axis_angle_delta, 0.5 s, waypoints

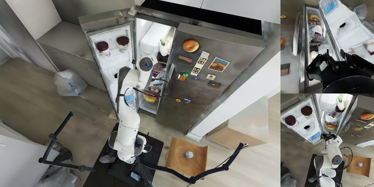R 442 90 1565, 62 32 -72, -20 95 24, 52. Camera -221 -172 2299, 49 20 -85, 38 -93 0

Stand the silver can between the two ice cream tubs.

position: -0.3 -18.6 -10.8; rotation: 0.18 0.42 -0.89 41.3; gripper: 6.3
